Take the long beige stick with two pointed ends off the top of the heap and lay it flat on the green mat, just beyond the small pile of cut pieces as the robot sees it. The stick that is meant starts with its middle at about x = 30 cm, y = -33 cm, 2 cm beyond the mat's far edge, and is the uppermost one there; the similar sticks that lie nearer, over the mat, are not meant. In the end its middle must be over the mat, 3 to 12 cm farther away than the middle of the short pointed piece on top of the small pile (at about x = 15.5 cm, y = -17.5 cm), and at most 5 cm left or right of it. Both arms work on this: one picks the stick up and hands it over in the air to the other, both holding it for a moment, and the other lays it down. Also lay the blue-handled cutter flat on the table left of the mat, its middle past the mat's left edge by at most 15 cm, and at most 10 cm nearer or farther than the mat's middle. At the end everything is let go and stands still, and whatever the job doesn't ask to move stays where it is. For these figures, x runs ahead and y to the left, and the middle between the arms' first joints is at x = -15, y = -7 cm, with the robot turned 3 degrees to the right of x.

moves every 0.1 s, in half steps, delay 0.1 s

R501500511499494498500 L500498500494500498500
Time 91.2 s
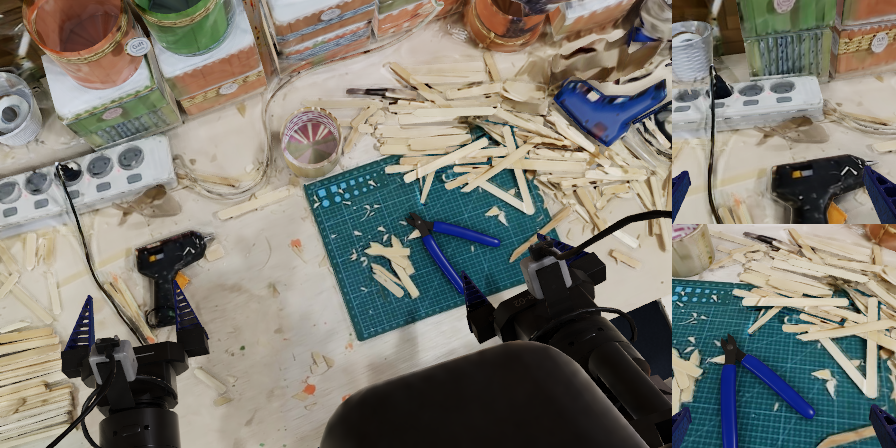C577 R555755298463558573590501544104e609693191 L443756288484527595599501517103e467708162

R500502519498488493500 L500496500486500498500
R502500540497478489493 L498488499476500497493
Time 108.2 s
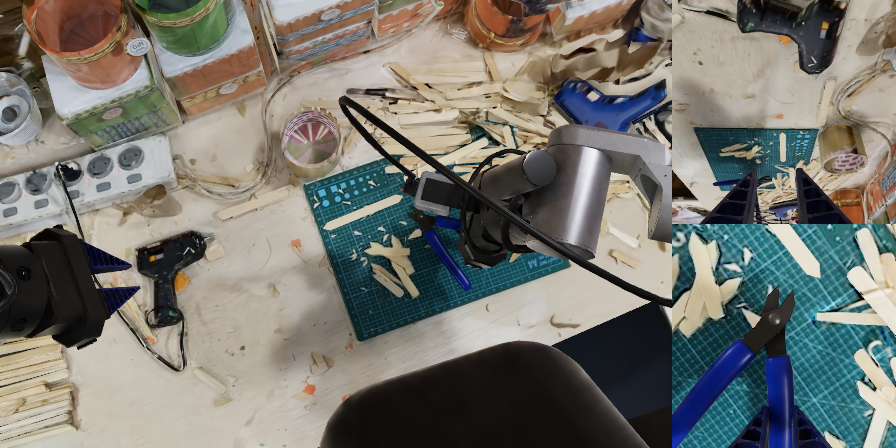C577 R544768309471595508527500596015e620683282 L449733288541590517461500592025e409682212

R436490476
R433494473
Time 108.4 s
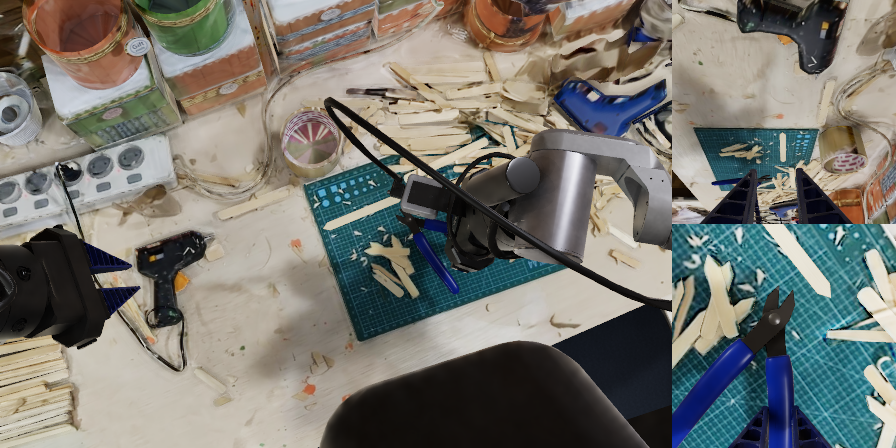C577 R538767307470595508527500596015e616685284 L449733288541590517461500592025e409682212

R431494473
R457496483
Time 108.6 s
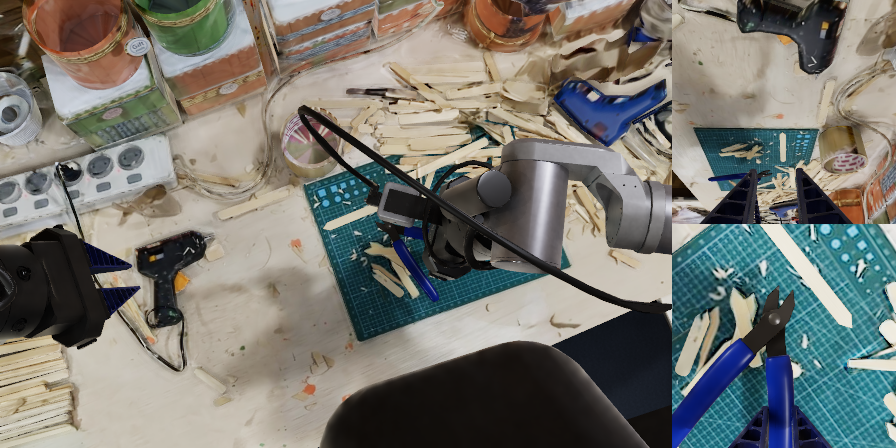C577 R531766304470595508527500596015e612688285 L449733288541590517461500592025e409682212

R457500485
R444506479
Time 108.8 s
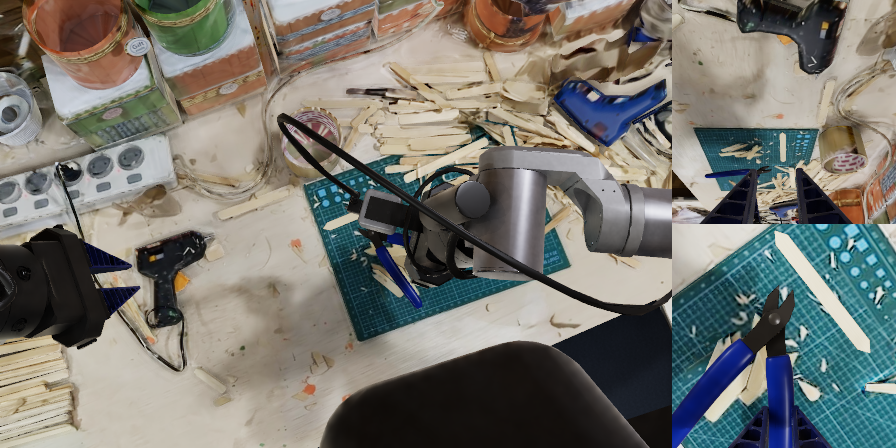C577 R528766303470595509527500596015e607690286 L449733288540590517461500592025e409682212

R427504471
R459504483
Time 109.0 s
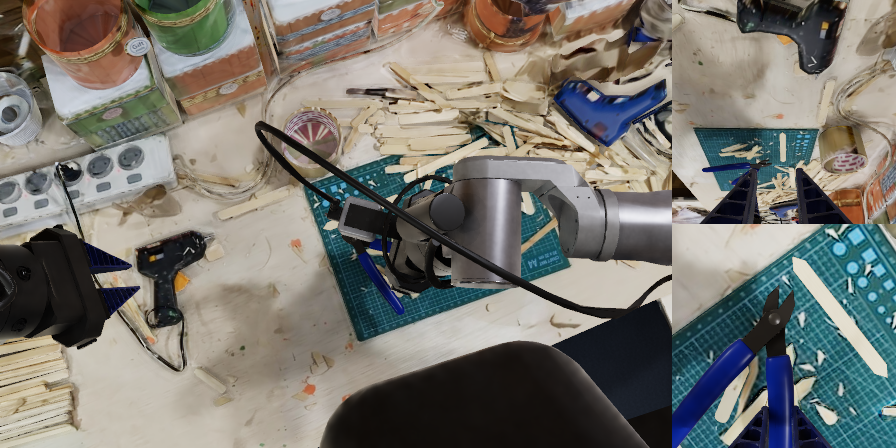C577 R520766300470595508527500596015e602693287 L449733288540590517461500592025e409682212

R459504485
R447506482
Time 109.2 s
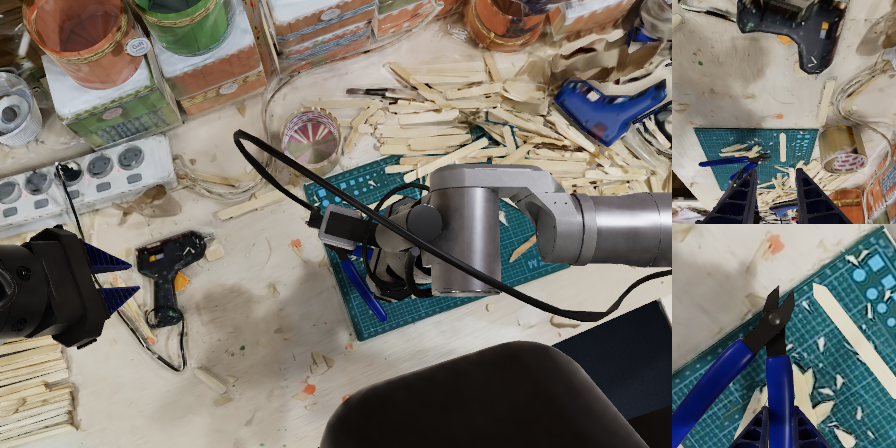C577 R517767299470595509527500596015e597695288 L449733288540590517461500592025e409682212

R429504472500500500490
R460504486e456522493
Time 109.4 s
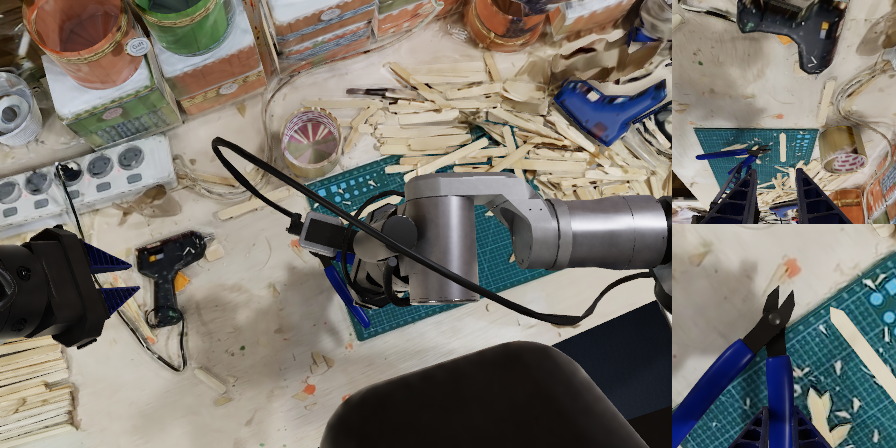C577 R509767296470595509527500596015e592697288 L449733288540590517461500592025e409682212

R459506483e457520491
R445508481
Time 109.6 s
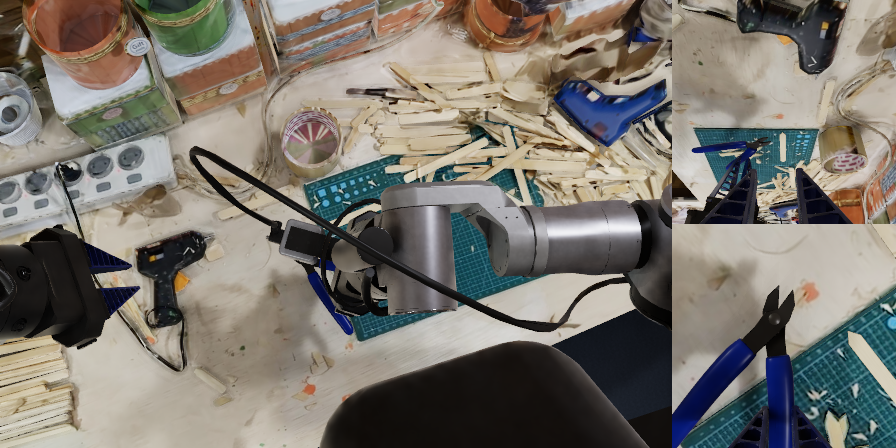C577 R506767295471595509527499596015e586699288 L449733288540590517461500592025e409682212

R430506470
R462506486
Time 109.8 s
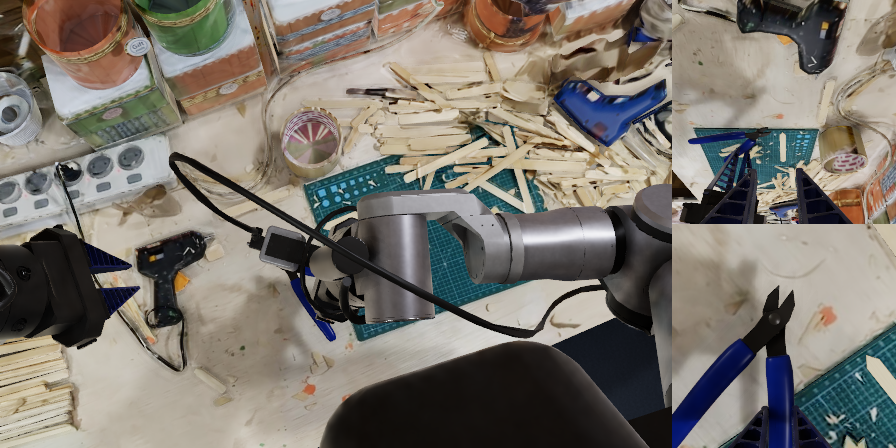C577 R498767292470595508527500596015e581701287 L449733288540590517461500592025e409682212

R466520488
R455536484
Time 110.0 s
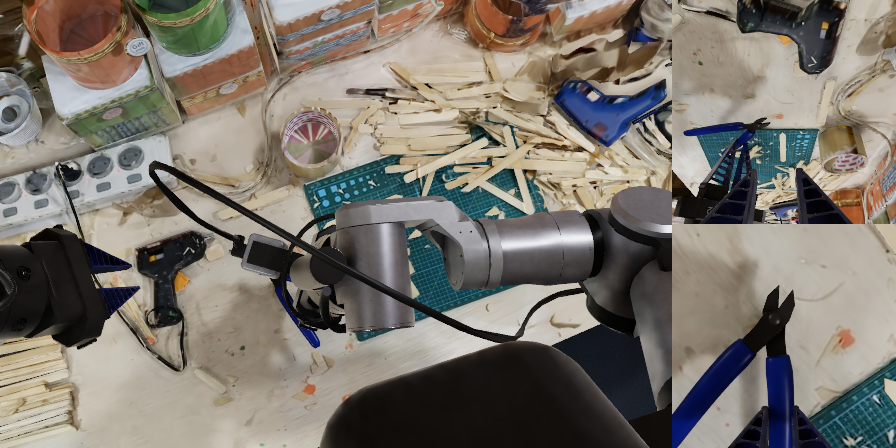C577 R496769291471595509527499596015e576702286 L449733288540590517461500592025e409682212

R452532479
R472534489
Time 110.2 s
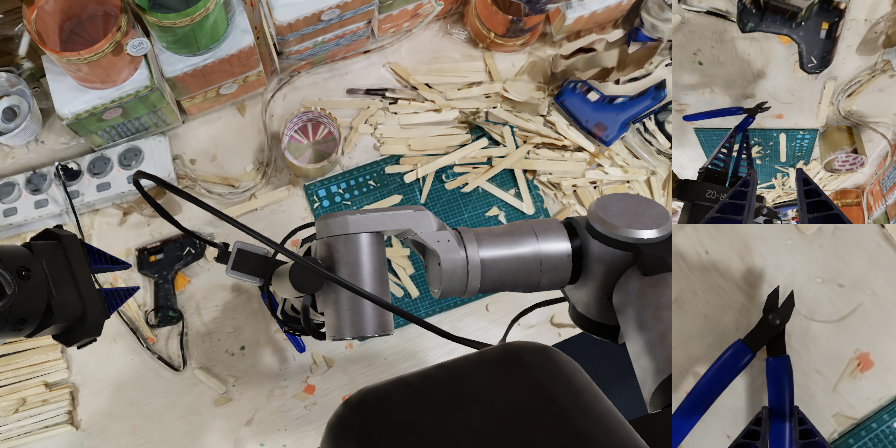C577 R490772288470595508527500596015e572703285 L449733288540590517461500592025e409682212

R479538494
R490532493
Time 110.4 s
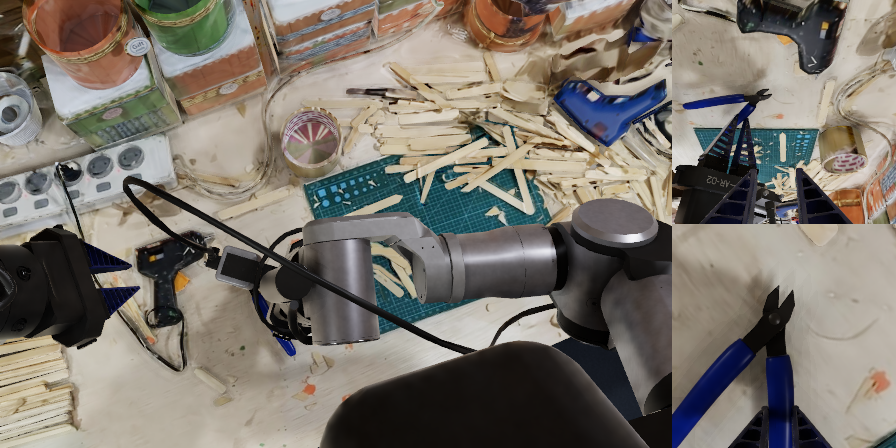C577 R488775288470595509527500596015e570704284 L449733288540590517461500592025e409682212

R499522496
R501512498500502500515
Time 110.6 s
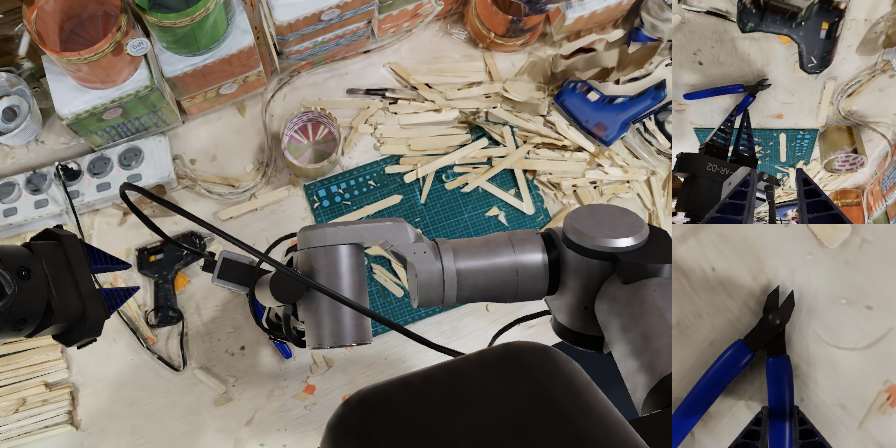C577 R488777288470595509527500596015e569704283 L449733288540590517461500592025e409682212

R499506498500500500515
R499504496498500499513
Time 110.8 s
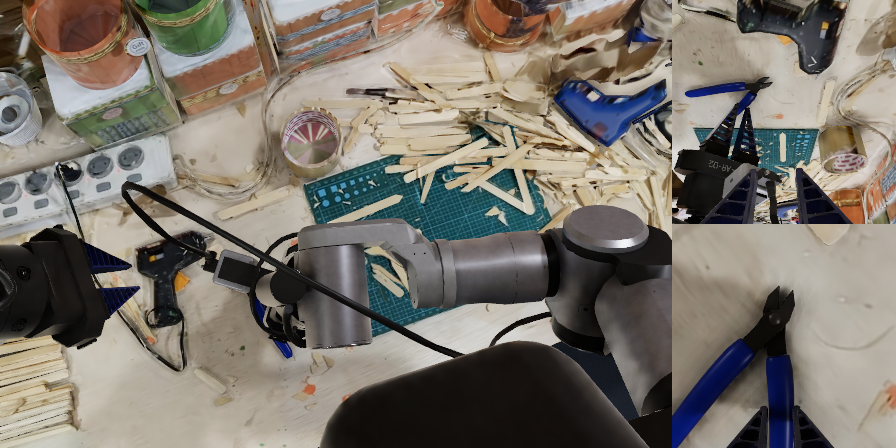C577 R487778288470595509528500596027e569704283 L449733288540590517461500592025e409682212

R499502498
R499502498
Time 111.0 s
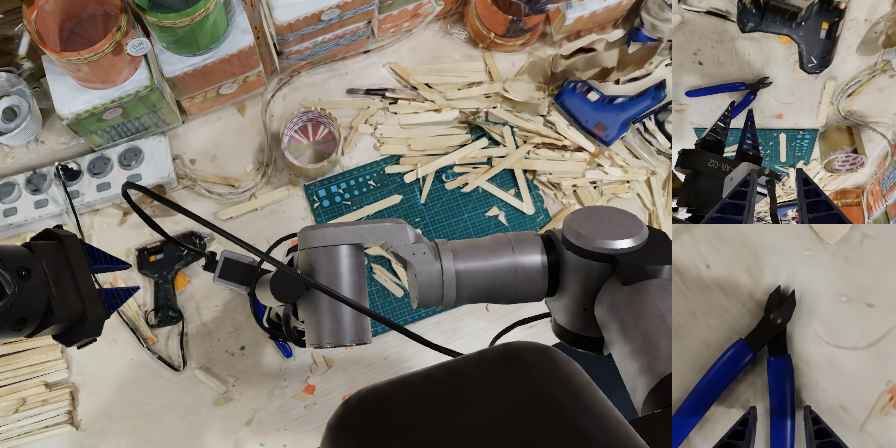C577 R488778288471595508528500596029e569704283 L449733288540590517461500592025e409682212

hold
hold
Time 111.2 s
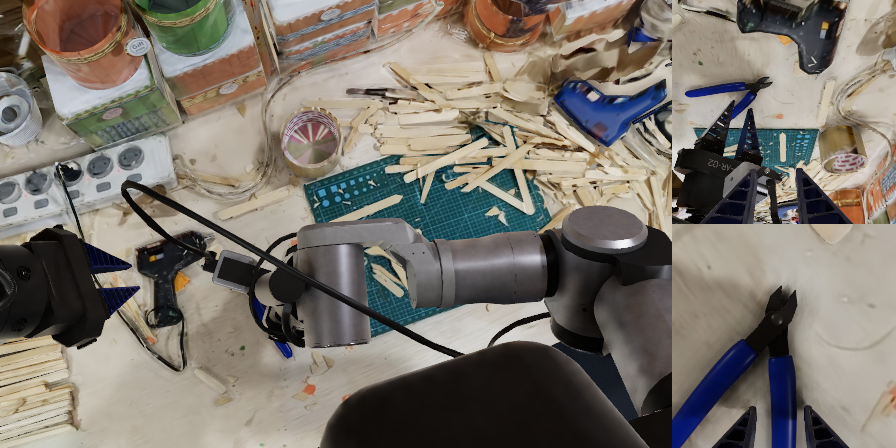C577 R488778288471595508528500596029e569704283 L449733288540590517461500592025e409682212

R505488497
R507474496
R514442502
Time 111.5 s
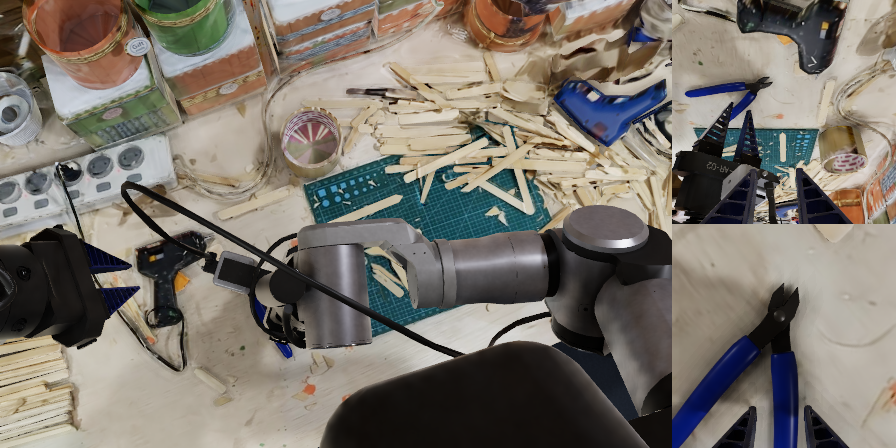C577 R488776287471595508528500596029e570704284 L449733288540590517461500592025e409682212

R521418506
R516422509
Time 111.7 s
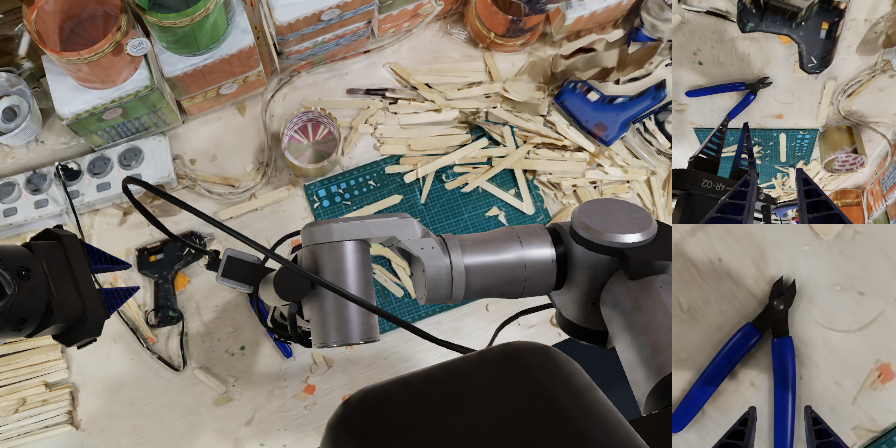C577 R491768288471595508528501596029e571702286 L449733288540590517461500592025e409682212

R513440506
R507470504
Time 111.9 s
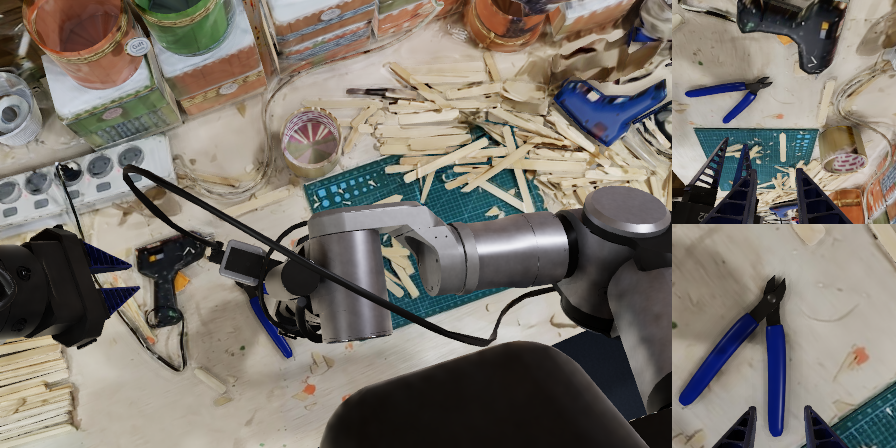C577 R492761288471595508528501596029e572700287 L449733288540590517461500592025e409682212

R501490502
hold
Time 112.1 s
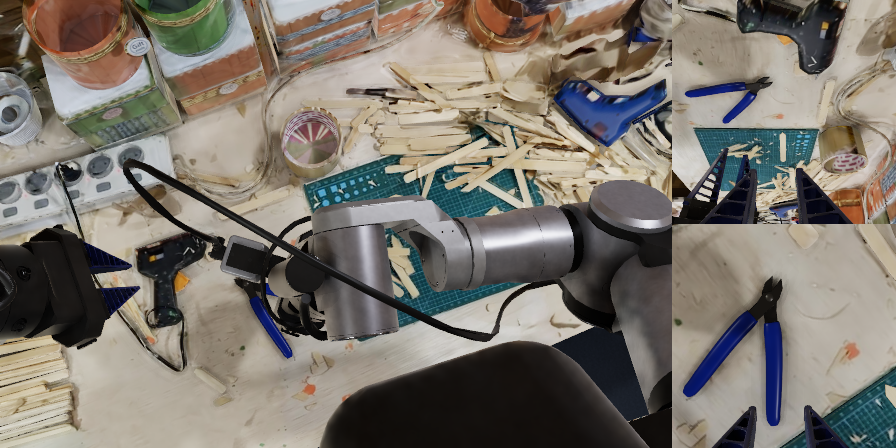C577 R492760289470595508528500596029e573700288 L449733288540590517461500592025e409682212

hold
hold
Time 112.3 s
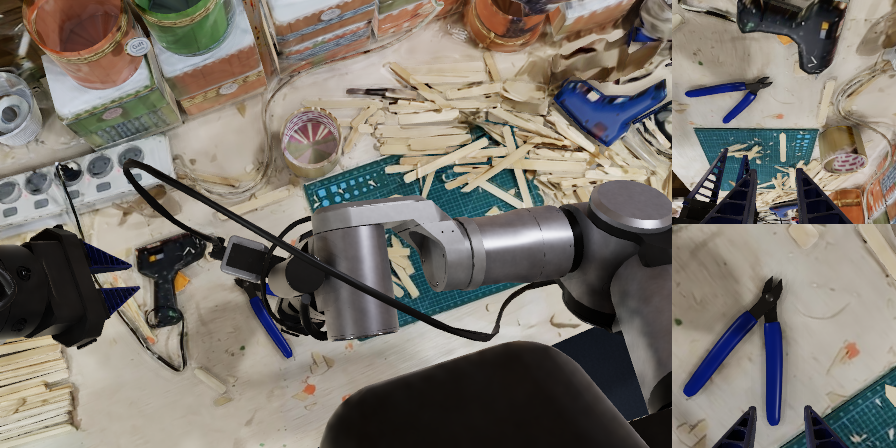C577 R492760289470595508528500596029e573700288 L449733288540590517461500592025e409682212

hold
hold
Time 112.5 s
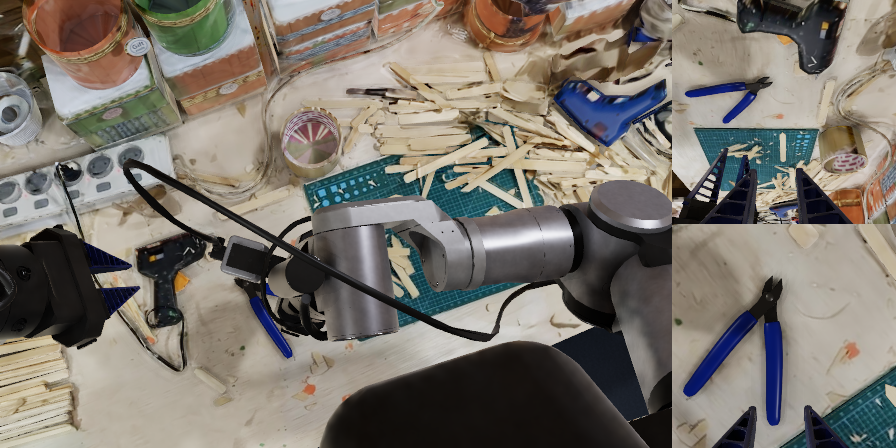C577 R492760289470595508528500596029e573700288 L449733288540590517461500592025e409682212

hold
hold
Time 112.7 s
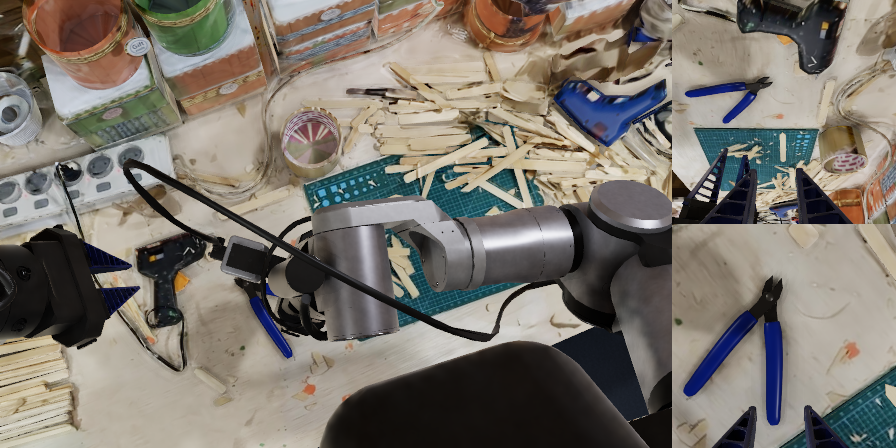C577 R492760289470595508528500596029e573700288 L449733288540590517461500592025e409682212

hold
hold
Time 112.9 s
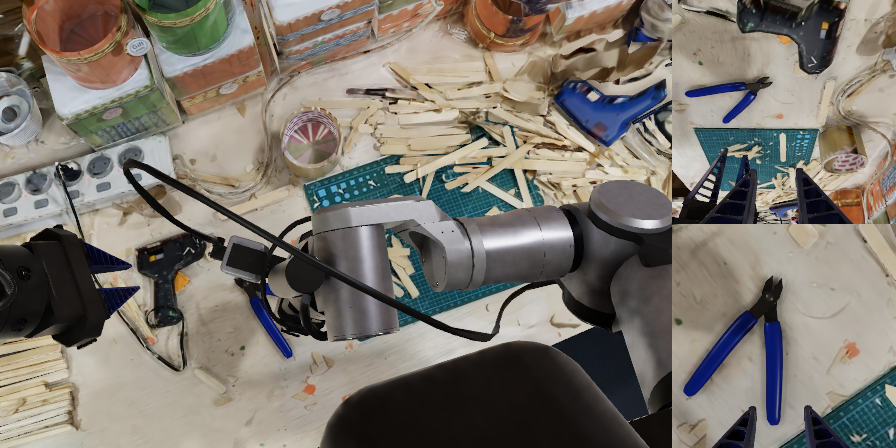C577 R492760289470595508528500596029e573700288 L449733288540590517461500592025e409682212

hold
hold
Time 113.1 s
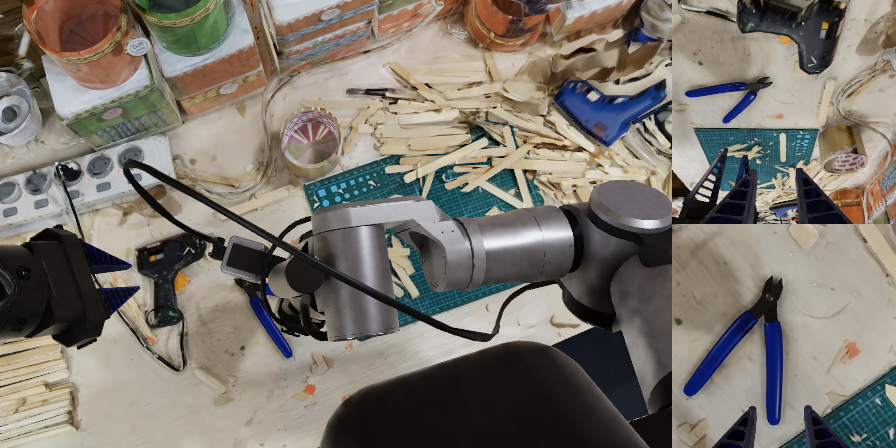C577 R492760289471595508528500596029e573700288 L449733288540590517461500592025e409682212

hold
hold
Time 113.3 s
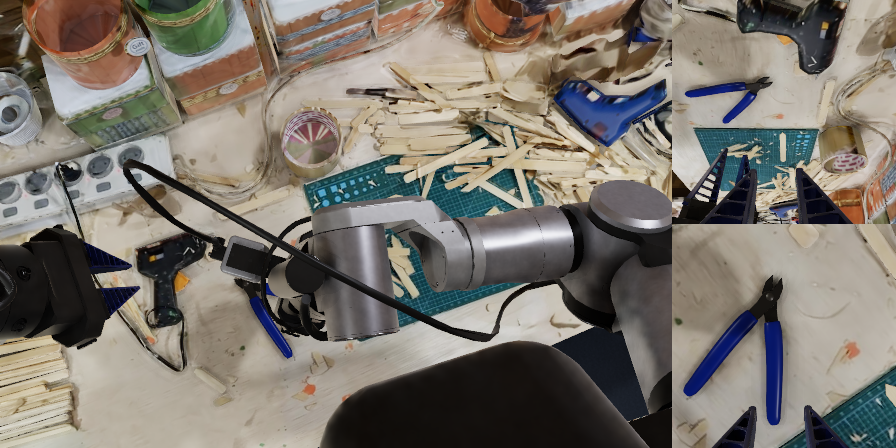C577 R492760289471595508528500596029e573700288 L449733288540590517461500592025e409682212

done
